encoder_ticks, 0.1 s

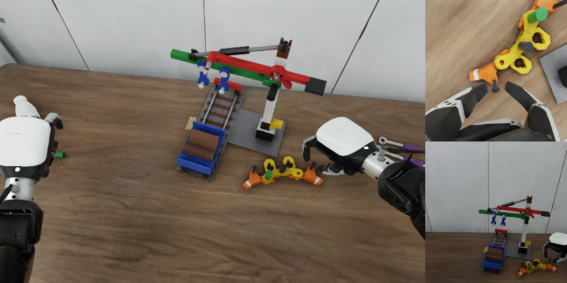R joints -45 -53 58 18 -23 -15 8, 510 -238 53, 2 9 -100, 65 75 8, 22, tips -8 134 177, -5 177 172, -12 129 110, -34 125 105, -51 127 109. L joints -6 22 4 -23 88 7 -27, 477 338 127, 52 4 -85, 84 -18 51, 25, tips 52 133 169, 48 179 163, 41 132 105, 62 128 97, 78 128 96. Camera 170 -50 759, 46 6 -88, 12 -99 -1
1534,1444,2712,2247,1783,1874,2144,22,-8,134,177,-5,177,172,-12,129,110,-34,125,105,-51,127,109,1979,2302,2097,1782,3046,2131,1736,25,52,133,169,48,179,163,41,132,105,62,128,97,78,128,96

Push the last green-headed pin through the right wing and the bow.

1515,1427,2742,2229,1805,1896,2138,27,-8,135,177,-5,176,172,-12,129,110,-34,125,105,-51,127,109,1975,2289,2091,1773,3089,2119,1706,31,52,133,169,48,179,163,41,132,105,62,128,97,78,128,96
